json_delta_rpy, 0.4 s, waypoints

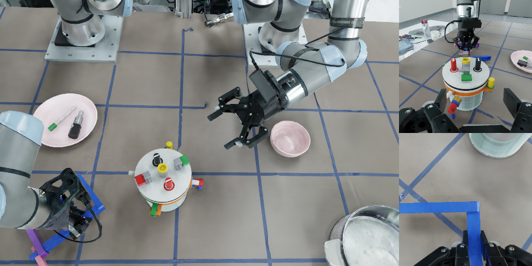R 695 -236 51, -13 23 -96, 75 66 5, 19. L 530 92 205, 39 -82 -41, -90 -44 2, 82. Camera 876 14 801, -50 5 -86, 1 100 5

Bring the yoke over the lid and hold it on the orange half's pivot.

{"right": {"position": {"x": 2.0, "y": 0.0, "z": 24.0}, "rotation": {"roll": -0.1, "pitch": -0.1, "yaw": -0.2}, "grip": 0.00}, "left": {"position": {"x": -0.2, "y": -0.9, "z": -0.8}, "rotation": {"roll": 0.1, "pitch": 0.3, "yaw": -0.2}}}
